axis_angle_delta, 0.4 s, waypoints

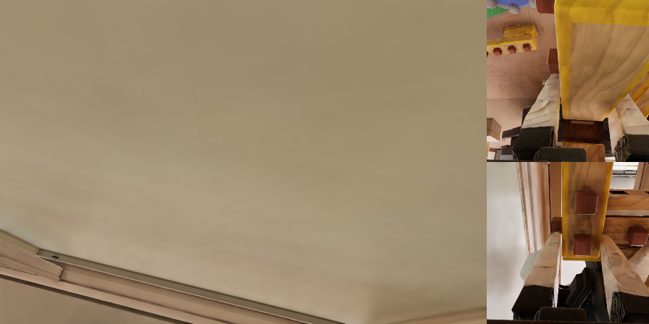R 265 -47 210, -1 97 -26, -100 -1 1, 31. L 197 -12 211, -36 -9 -93, 1 -100 9, 31. Camera 521 97 952, -45 -9 -89, -19 98 0

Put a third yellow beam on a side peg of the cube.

right position: -0.1 -0.5 -0.1; rotation: -0.96 0.27 0.02 0.6; gripper: 0.0
left position: 0.1 0.5 -0.1; rotation: 0.99 0.12 -0.07 1.1; gripper: 0.0
